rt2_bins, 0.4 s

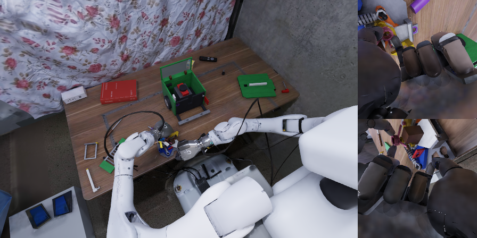R 333 187 29, 64 20 -74, 1 -97 -26, 0, tips -53 -158 224, -56 -164 223, -25 -142 141, -5 -144 132, 11 -151 128. L 422 230 64, 17 17 -97, 70 -72 0, 17, tips -67 150 214, -69 180 218, -35 149 126, -22 154 116, -3 163 109. Camera 30 341 963, 46 -23 -86, -45 -89 0

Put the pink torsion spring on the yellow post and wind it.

0 131 127 118 128 128 129 255 128 128 128 128 128 128 128 128 128 128 128 128 128 128 128 128 128 128 128 128 128 255 128 128 128 128 128 128 128 128 128 128 128 128 128 128 128
